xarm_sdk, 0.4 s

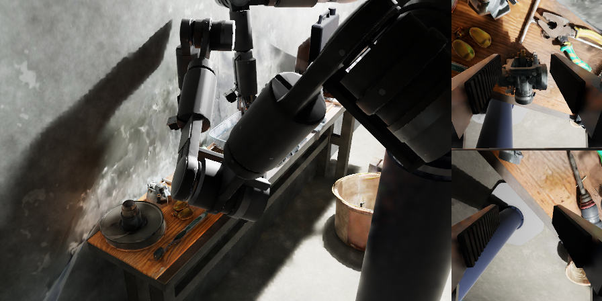R 419 -16 126, -22 16 -96, 68 -68 -27, 56. L 498 110 101, 9 -12 -99, 44 -88 15, 52. Camera -120 886 774, 47 -69 -55, -83 -56 0
right.set_servo_cartesian([419.2, -16.4, 125.7, -164.6, 2.5, 45.5])
right.set_gripper_position(638)
left.set_servo_cartesian([497.9, 110.3, 100.6, 171.2, -1.5, 26.8])
left.set_gripper_position(592)

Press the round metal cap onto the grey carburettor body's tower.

right.set_servo_cartesian([419.2, -16.3, 125.6, -164.6, 2.5, 45.5])
right.set_gripper_position(661)
left.set_servo_cartesian([497.8, 111.4, 108.0, 171.1, -1.5, 27.2])
left.set_gripper_position(609)
